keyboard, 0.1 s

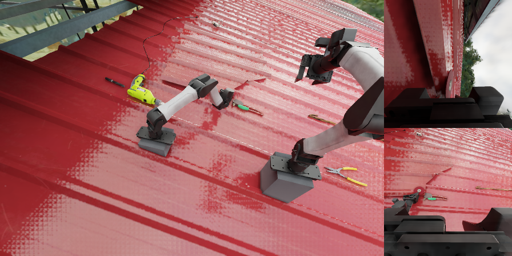R 532 401 634, 17 67 72, 97 2 -25, 74. L 291 719 956, 17 26 95, 31 -93 20, 34. Camera 717, 0 75 66, 100 0 0

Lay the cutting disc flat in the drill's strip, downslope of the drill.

L> x17
